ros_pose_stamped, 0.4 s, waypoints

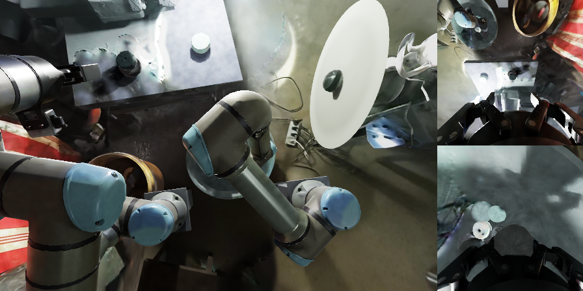R 178 65 187, -5 6 -100, -39 92 7, 83. L 368 360 902, 49 3 -87, -5 100 0, 87. Camera 132 69 1369, 12 -1 -99, -8 -100 0
right_pose: {position: {x: 0.1777, y: 0.0648, z: 0.1866}, orientation: {x: 0.197, y: -0.980, z: -0.032, w: 0.018}}
right_gripper: {position: 0.0832}
left_pose: {position: {x: 0.3681, y: 0.3596, z: 0.9016}, orientation: {x: -0.026, y: 0.967, z: 0.009, w: 0.253}}
left_gripper: {position: 0.0875}

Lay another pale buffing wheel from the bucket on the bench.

right_pose: {position: {x: 0.1959, y: 0.0913, z: 0.1503}, orientation: {x: 0.407, y: -0.913, z: -0.041, w: 0.002}}
right_gripper: {position: 0.0430}
